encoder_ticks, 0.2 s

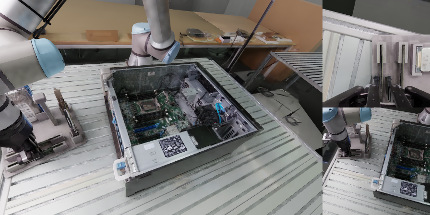R joints 31 -59 96 -127 -89 -162, 443 -465 33, 0 1 -100, -97 -24 0, 16. Camera 727 -264 500, -57 38 -73, 39 91 18
2404,1376,3144,599,1030,200,16

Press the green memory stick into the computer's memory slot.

2404,1367,3139,612,1030,200,16
